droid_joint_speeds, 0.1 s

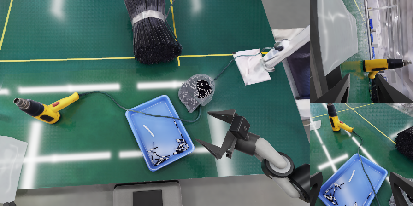R joints -52 92 -64 -120 63 -8 -34, 425 -196 342, 50 77 -40, 84 -54 0, 89. L joints 47 18 55 -95 106 36 -29, 224 536 48, 96 28 -8, 12 -12 99, 35. Camera 340 -22 852, 32 -6 -95, -8 -100 3

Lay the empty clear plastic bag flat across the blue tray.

[0.00, 0.00, 0.00, 0.00, 0.00, 0.00, 0.00, 0.00, -0.04, -0.04, 0.06, 0.18, 0.12, 0.18, 0.04, 0.60]
